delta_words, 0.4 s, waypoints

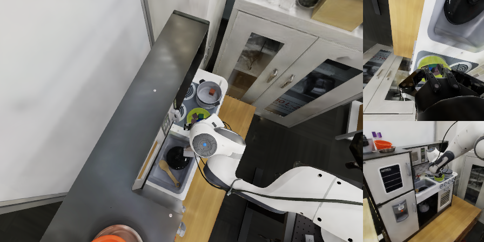R 82 805 233, 5 90 43, -99 0 12, 35. Camera 841, 0 95 30, 100 0 0

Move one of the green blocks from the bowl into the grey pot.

R down 2 tipaway 0 close 35
